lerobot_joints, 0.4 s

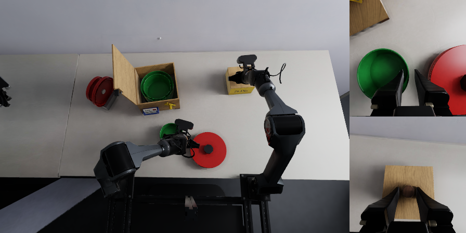R joints 3 119 -81 3 28 -4, 502 -269 91, 49 5 -87, 9 -100 0, 36. L joints -63 109 -53 38 31 -80, 208 18 46, 37 -6 -93, -27 -96 -5, 23. Camera -1 1 1031, 30 5 -95, 1 -100 -5
{"right_j1.pos": 3.1, "right_j2.pos": 119.1, "right_j3.pos": -81.4, "right_j4.pos": 2.8, "right_j5.pos": 27.8, "right_j6.pos": -3.9, "right_grip.pos": 36, "left_j1.pos": -63.0, "left_j2.pos": 109.4, "left_j3.pos": -53.3, "left_j4.pos": 38.1, "left_j5.pos": 30.5, "left_j6.pos": -79.8, "left_grip.pos": 23}

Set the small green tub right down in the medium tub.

{"right_j1.pos": 3.1, "right_j2.pos": 119.5, "right_j3.pos": -81.9, "right_j4.pos": 2.6, "right_j5.pos": 28.9, "right_j6.pos": -3.6, "right_grip.pos": 37, "left_j1.pos": -62.4, "left_j2.pos": 109.4, "left_j3.pos": -53.4, "left_j4.pos": 37.4, "left_j5.pos": 30.5, "left_j6.pos": -78.6, "left_grip.pos": 0}
